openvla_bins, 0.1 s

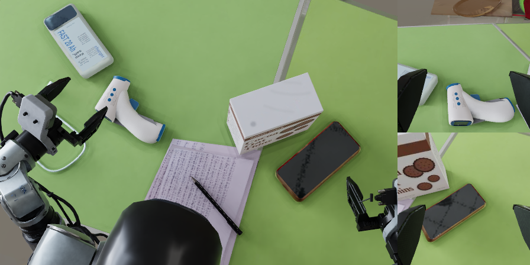R 282 75 778, -13 -66 74, 99 -9 9, 82. L -192 -59 828, 63 -68 39, 77 60 -20, 80. Camera 966, 0 -16 -99

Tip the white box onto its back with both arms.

127 121 131 120 129 118 235 139 131 130 127 131 129 229
